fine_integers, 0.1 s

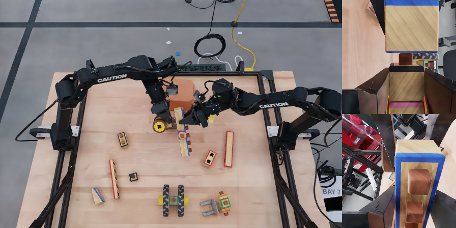R 44 -35 193, -29 91 -28, 68 -1 -74, 31. L 48 15 195, -68 -42 -60, -67 2 74, 31. Camera -298 -4 1021, 41 1 -91, 0 -100 -1
4402,-3456,19270,-16374,-8972,-2684,3129,4791,1484,19521,17169,-14365,-3468,3123

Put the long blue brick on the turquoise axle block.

4360,-2980,19238,-16389,-8934,-2730,0,4810,1514,19494,17192,-14364,-3477,0
